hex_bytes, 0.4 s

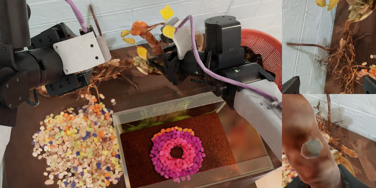R 39 545 322, -74 51 43, 60 22 77, 24. L -119 431 261, 35 71 61, 36 50 -79, 61. Camera 754, 0 92 38, 100 0 0

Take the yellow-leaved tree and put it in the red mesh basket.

7939926757267D88D3EE876783275A84579D6654F7
